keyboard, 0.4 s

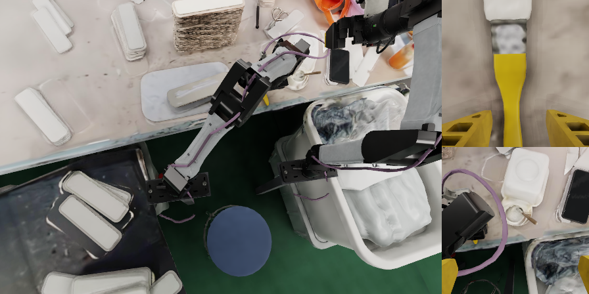R 373 450 447, -6 87 49, 99 -1 15, 94. L 230 744 483, -7 97 24, 97 0 25, 43. Camera 769, 7 95 30, 100 -8 0

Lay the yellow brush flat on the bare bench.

L> f6 x1
